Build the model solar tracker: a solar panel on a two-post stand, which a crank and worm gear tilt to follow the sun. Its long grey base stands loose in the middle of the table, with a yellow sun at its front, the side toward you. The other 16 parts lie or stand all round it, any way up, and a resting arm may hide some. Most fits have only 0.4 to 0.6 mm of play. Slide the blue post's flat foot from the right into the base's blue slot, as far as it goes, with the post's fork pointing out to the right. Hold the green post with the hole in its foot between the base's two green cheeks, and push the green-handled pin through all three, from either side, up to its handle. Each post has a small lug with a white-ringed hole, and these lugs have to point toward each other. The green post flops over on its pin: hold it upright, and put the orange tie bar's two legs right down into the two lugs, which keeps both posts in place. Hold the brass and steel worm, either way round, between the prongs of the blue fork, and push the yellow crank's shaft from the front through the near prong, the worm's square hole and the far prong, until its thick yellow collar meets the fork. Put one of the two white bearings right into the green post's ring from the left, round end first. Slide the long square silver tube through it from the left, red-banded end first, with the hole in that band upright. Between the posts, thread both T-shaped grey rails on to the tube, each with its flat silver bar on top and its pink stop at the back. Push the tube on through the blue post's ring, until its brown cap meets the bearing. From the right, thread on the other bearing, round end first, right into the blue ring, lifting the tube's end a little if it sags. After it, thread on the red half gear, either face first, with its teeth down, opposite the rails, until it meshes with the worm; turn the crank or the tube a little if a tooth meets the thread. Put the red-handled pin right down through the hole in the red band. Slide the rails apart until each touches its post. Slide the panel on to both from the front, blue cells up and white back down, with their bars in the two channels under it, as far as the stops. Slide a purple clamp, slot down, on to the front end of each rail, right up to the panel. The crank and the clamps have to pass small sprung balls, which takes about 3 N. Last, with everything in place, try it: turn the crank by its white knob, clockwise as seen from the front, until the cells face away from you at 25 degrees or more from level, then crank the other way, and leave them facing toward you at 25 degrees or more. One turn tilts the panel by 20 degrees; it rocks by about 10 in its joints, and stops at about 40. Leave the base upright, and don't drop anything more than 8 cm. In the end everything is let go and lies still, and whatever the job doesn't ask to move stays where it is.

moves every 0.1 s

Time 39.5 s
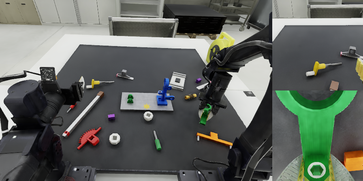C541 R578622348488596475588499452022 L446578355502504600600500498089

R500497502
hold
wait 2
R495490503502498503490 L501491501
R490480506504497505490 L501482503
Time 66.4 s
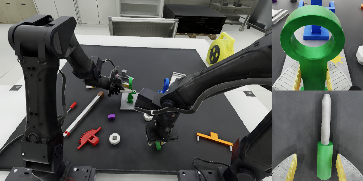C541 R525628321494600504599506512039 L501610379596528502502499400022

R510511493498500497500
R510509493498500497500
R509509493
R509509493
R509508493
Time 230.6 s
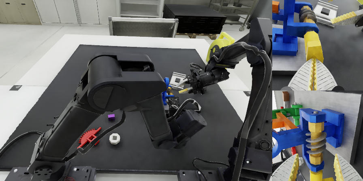C541 R554609380413550501549587498034 L547614358519526595596476488000

L497498514500497498500
L500498509
L501498506
L501498506
L500498506
L500498506
L499496498497501501500
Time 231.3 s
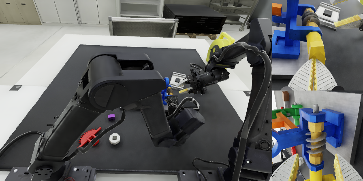C541 R554609380413550501549587498034 L546614359518526595597477489000

L497494490495503502500
L494488489492505502500
L494479489490506498500
L490477486486507498525
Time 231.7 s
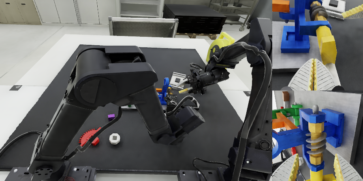C541 R554609380413550501549587498034 L543615358516534593598486488000

L484482484483507499525
L477486480480507499540
L474489478478506499525
L471492475478505499526
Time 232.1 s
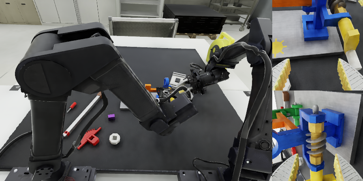C541 R554609380413550501549587498034 L533611354516552584599493485049

L470495473478503498515
L478497477483502497507
L477499477483501497500
L471502475482500499500
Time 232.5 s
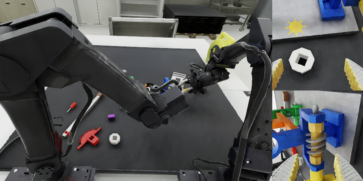C541 R554609380413550501549587498034 L524610348515567572599494485064

L471501475483500499500
L473500474484499498500
L470502472483498499500
L468503472483498499500
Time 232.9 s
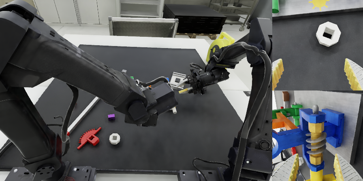C541 R554609380413550501549587498034 L511611341509580559599498487064

L468503472483497499500
L467504470483496499500
L467506469483496500500
L469506470484496499500
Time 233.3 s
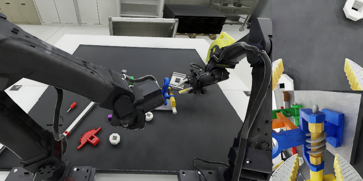C541 R554609380413550501549587498034 L500611333504589546600500491064

L473507472486496499500
L476507475487496499500
L480506478489496499500
L484505481491496499500
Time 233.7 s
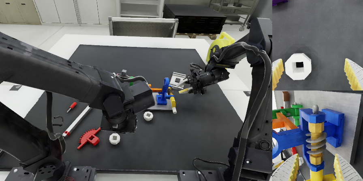C541 R554609380413550501549587498034 L493613328502593537600501494064

L487506484492497499500
L488507486493497499500
L488508487494498500500
L488507487494498500500
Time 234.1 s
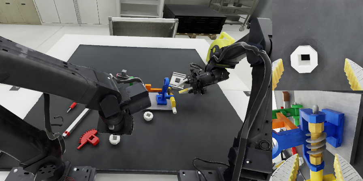C541 R554609380413550501549587498034 L490614326501595532600501496064

L488507488494498500500
L489507488495498500500
L490506489495498500500
L492504490496498499500
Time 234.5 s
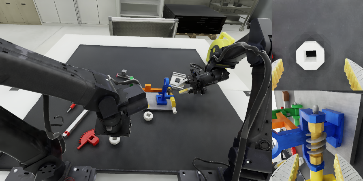C541 R554609380413550501549587498034 L488616325499596529600502497064

L494503491497499499500
L495502491497499499500
L495502492
L495502492
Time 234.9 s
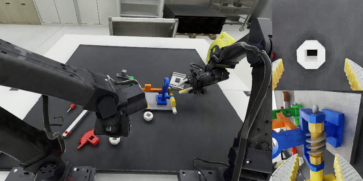C541 R554609380413550501549587498034 L487616324499596528600501497064

L495502492
L497501494
L499501496
L499500497
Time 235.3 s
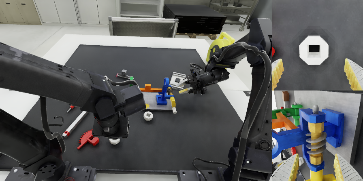C541 R554609380413550501549587498034 L487616323500596527600501498064

L499500498
hold
hold
hold
L500508501
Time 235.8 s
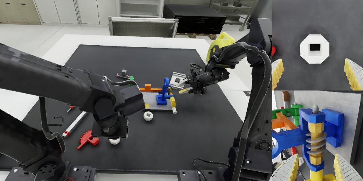C541 R554609380413550501549587498034 L486617322500597526600501499064

L501515502
L501516502
L500515503
L501512504
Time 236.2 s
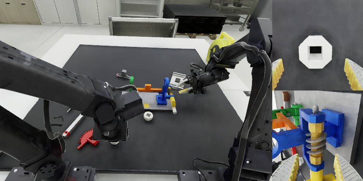C541 R554609380413550501549587498034 L486621322500597526600501499064

L500511504
L500510504
L500510504
L500510505
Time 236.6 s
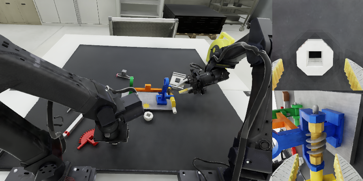C541 R554609380413550501549587498034 L486624323500597526600500500064

L500510505
L500508504
L500505502
L500503502
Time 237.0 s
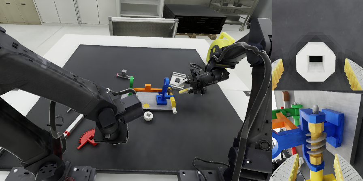C541 R554609380413550501549587498034 L486626324499597526600501499064

L501502503
L501502503
L501502503
L500501502
hold
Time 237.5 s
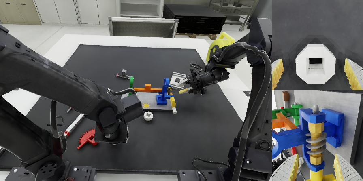C541 R554609380413550501549587498034 L486626324499597526600501498064

L501500500501500500460
L501500500501500500460
L500500500500499500460
L500500500500499500463
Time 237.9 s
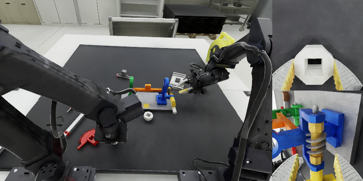C541 R554609380413550501549587498034 L486626324499597526600501498037

L500500500500499500463
L500500500500500500463
L500494500
L500487499
L502476500
L507465503502500497490
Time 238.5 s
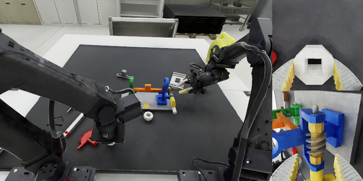C541 R554609380413550501549587498034 L483624323495597524600505498037

L513469507503499494490
L512480507503499494490
L507489504502499497490
L506491503
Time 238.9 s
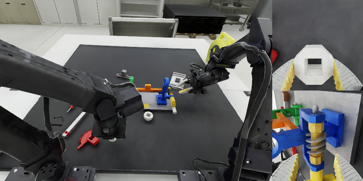C541 R554609380413550501549587498034 L485620324498597525600503498037

L506491503
L506491503501499497490
L505492503
L504494502
